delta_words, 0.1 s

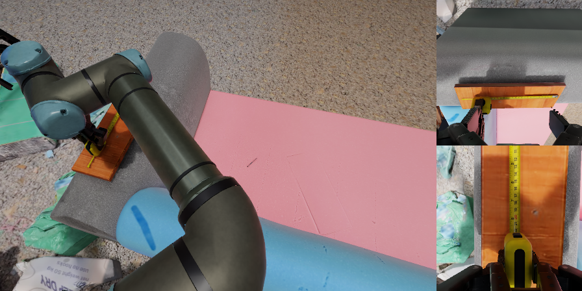R -362 628 344, -1 100 -4, 97 0 -23, 31. L -530 490 484, 60 79 -15, 24 1 97, 87. Camera 1024, 0 88 48, 100 0 0

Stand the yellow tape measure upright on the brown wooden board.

R down 5 near 1 tipaway 0 close 31 L open 1
